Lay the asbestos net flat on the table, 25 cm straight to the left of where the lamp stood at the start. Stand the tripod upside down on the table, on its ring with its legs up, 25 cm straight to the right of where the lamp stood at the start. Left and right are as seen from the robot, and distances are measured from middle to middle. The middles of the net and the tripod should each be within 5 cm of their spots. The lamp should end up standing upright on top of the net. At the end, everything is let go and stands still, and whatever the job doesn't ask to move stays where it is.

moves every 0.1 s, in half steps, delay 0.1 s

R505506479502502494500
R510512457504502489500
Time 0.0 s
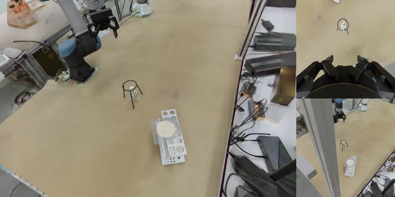C550 R440606440501600500409501458085

R520524422507504479494
R526534393510506472494
R533544359510508463489
R538552336512510458489
R542556320514512452490
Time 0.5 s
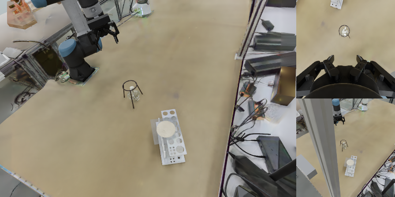C550 R443609428512599504409512460079

R543558310515512450491
R542560305515512448490
R544560302515512448491
R542560301515512448491
R542558299515512448491
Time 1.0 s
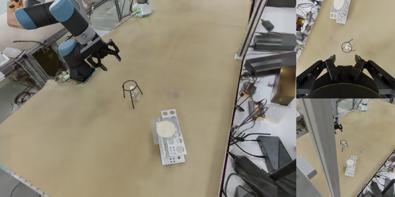C550 R450617400537592510413538468067

R542558299516512446490
R543558297514512446491
R543558297514512446490
R543558297514512446490
R546560300516512446490
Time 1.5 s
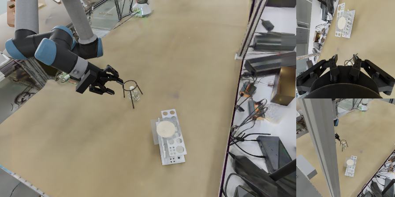C550 R457625370562578514426563477056

R549562303516512446490
R565574319517514442488
R580588337518514441489
R591594379517514442490
R596598414516512446490
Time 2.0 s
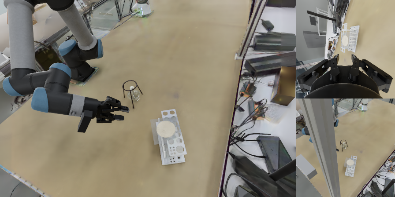C550 R466635342582555515446583487043

R584584452512510458494
R573570478509508467495
R551548494507504479500
R532530500504502487500
R518520504503500492500
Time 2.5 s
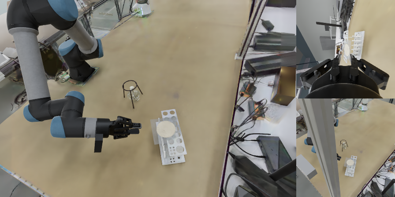C550 R478646333592536513464593495034

R509512505
R507508504
R505506504
R503506503
R501504503
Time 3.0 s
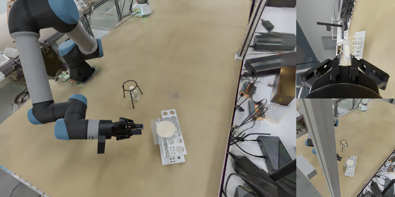C550 R479648333593534513467594495034

hold
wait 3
R509516503
R519532506
R537556510
R551574513
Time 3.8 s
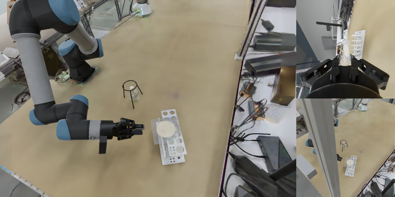C550 R480650334593533513467594496034

R565568513
R573556514
R572536512
R568520510
R553500505500500500493
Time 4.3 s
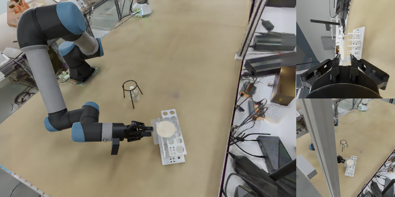C550 R490659336593533514467594496034

R539484503500502500493
R527468501500502500485
R519454500499500502485
R515450499497500501481
R513444498497500501482
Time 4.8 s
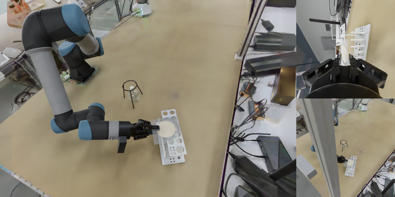C550 R495657337593534513467594497023

R511452498498500499485
R508460496500500500486
R505472497500500500491
R503478497500500500491
R503484497500500500495
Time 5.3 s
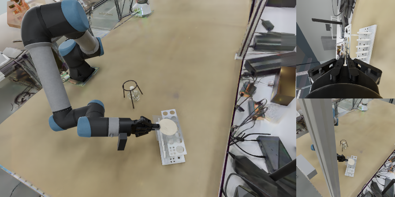C550 R497652338593534513466594496005

R501486496500500500495
R501490496
R501492496
R497480497
R494470498
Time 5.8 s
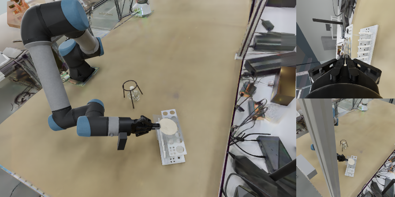C550 R497651337593534514466594496003

R490462499
R488458498
R490468499
R490480499
R494490500
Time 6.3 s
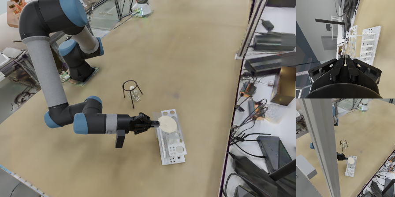C550 R496645337593534514466594496003

R494498498
R494502498
R494504498
R496504499
R496504501
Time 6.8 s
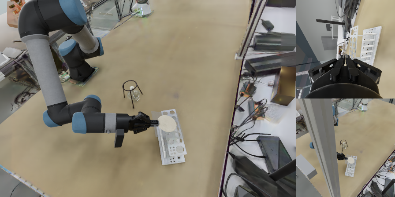C550 R496644337593534514466594496003

R497502501
hold
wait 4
R501490517
R499480535497500501497
R494462580497496503497
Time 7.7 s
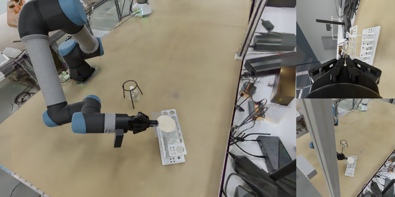C550 R495644338593534514466594496003

R491450621497494508497
R488448661497492509497
R485452689496490511497
R483464707497488514497
R482478718497486516497
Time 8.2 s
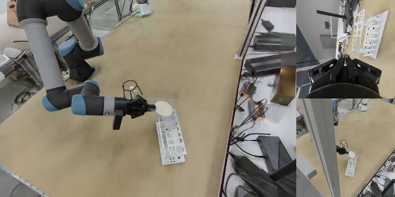C550 R494637355592537515463593494003

R482490722497486516497
R482500724497484516497
R481508726496484518497
R479512725496484518497
R479518725496484518497
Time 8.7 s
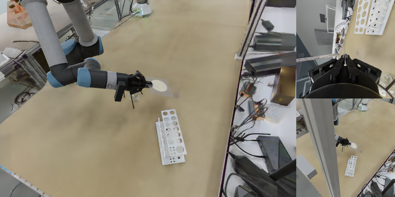C550 R491635388587545521457590489003

R477522724496484518497
R478530723497486516497
R478538721495486515497
R480552717495486515497
R479564712496486513497
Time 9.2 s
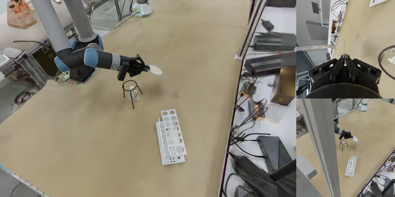C550 R488639421581552526450585484003

R479576706496488513497
R479584700496488513497
R483596669496490511497
R484608642499492510497
R488612597500496506497
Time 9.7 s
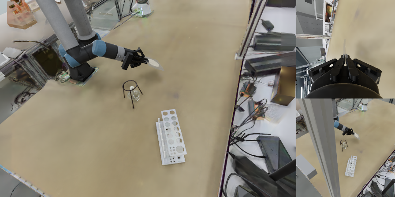C550 R485650451576558530446581478003

R492614561
R495598534499498502514
R496584518499498502513
R495572509500500500513
R494566504500500500513
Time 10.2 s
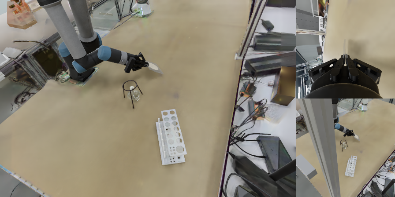C550 R484665460574560531445580477009

R493562502
R491560501
R490556499
R491554497
R492540497
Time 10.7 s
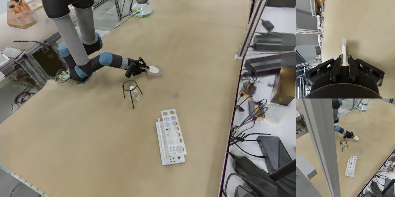C550 R483674460574560531445580477016

R494528498
R496516499
R498510499
R498506499
R500504500
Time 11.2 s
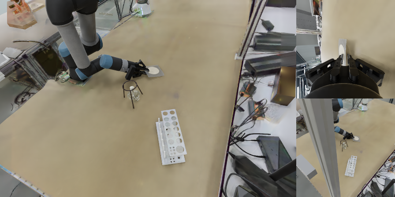C550 R482678460574560531445580477016

hold
hold
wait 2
R487498496
R472498489
R456490481
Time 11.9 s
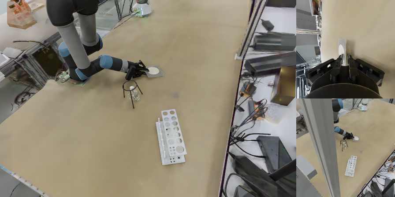C550 R482678460574560531445580477016

R443480476
R449444475503498503500
R460408476507498504500
R475382473512496508500
R489366469516496510500
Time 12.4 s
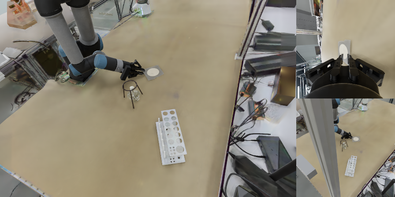C550 R475673456573560532444580477016

R496354461520494515500
R501346454524494517500
R496348429530494525505
R491352408535494533505
R481372375542496544507
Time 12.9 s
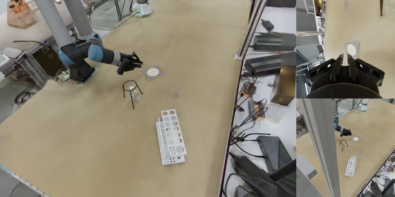C550 R475653449568562540439577484016

R473388347546496551507
R464414325550498559505
R458434311550498563505
R454452303552500566505
R451464300552500566505
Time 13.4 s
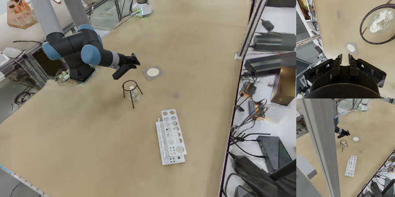C550 R472638426550566556420560500024

R452482298553500568505
R452498298555498569500
R455532308557494568500
R458564319561492565500
R465590353555490555500
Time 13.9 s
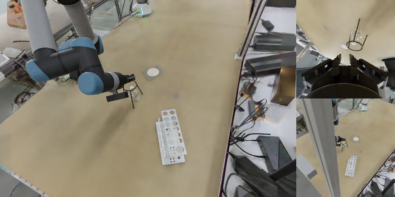C550 R465637395527562574405527511030

R472608383552490545500
R479602419542490533500
R484590446532492523500
R489562469520494515500
R492538485514496509500
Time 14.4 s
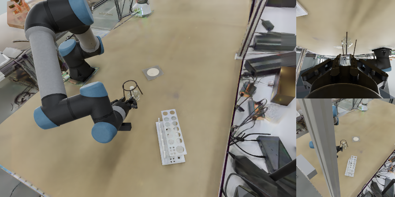C550 R462651378511546588401503510030

R496518494507498504500
R496508499
hold
hold
hold
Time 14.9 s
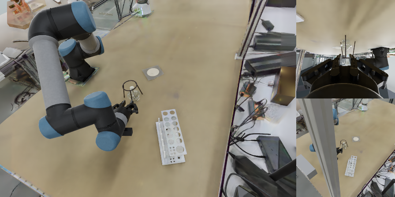C550 R461655377508543590400500509030

hold
hold
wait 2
R501508509511500499500
R502518518520500498500
R505538542538500494500
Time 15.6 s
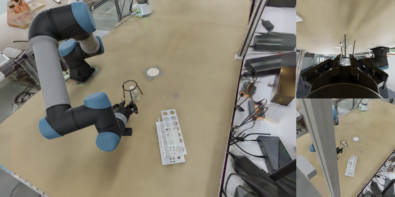C550 R461655377508541591400500509030

R507556561553500493500
R508556577553500493500
R510552588547500493500
R510538584534500494500
R509528579520500496500
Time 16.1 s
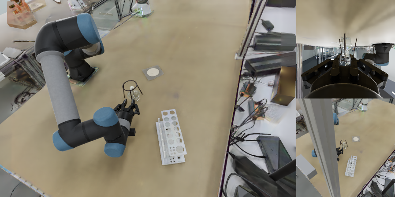C550 R461662386509519598400501509030

R507518559511500498494
R507510542507498498494
R506506527503498499484
R505502516501498498484
R505502510498500499475
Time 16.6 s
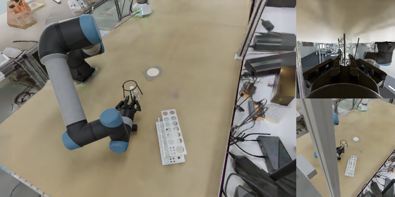C550 R462665394509512599400501509025

R504500508498500499476
R504500506498500499485
R504500506498500499486
R503500503498500499495
R502500501498500499494
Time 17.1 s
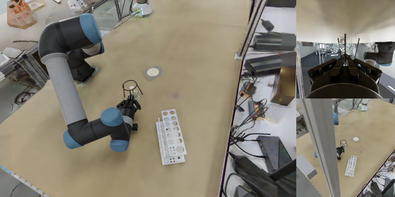C550 R462665395509512599400501509006

R500486500500500500494
R500472500
R500462500
R498454499
R498462499
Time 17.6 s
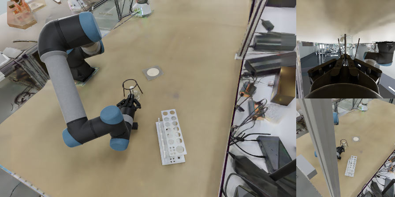C550 R462663395509513599400502509006

R499472497
R499482497
R499488497
R499492497
R499494497
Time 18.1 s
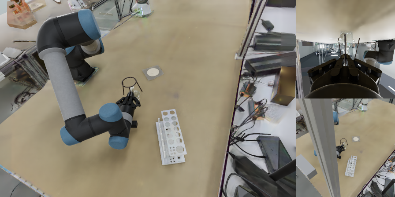C550 R462659395509513599400502509006

R499494497
R499496497
hold
hold
hold
